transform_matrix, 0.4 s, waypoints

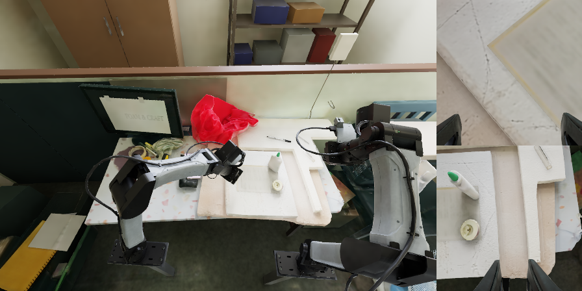R 270 -348 319, 46 1 -89, 1 -100 -1, 21. L 323 -28 119, 43 -31 -85, -61 -79 -2, 75. Camera -122 6 814, 65 3 -76, 6 -100 1
right matrix: 0.889 0.007 0.457 0.270 0.002 -1.000 0.012 -0.348 0.457 -0.010 -0.889 0.319; gripper: 0.021
left matrix: 0.660 -0.614 0.433 0.323 -0.530 -0.789 -0.311 -0.028 0.533 -0.024 -0.846 0.119; gripper: 0.075

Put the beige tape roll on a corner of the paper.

right matrix: 0.890 0.007 0.456 0.270 0.002 -1.000 0.012 -0.348 0.456 -0.010 -0.890 0.318; gripper: 0.022
left matrix: 0.720 -0.475 0.505 0.354 -0.397 -0.880 -0.261 0.132 0.569 -0.013 -0.823 0.137; gripper: 0.083
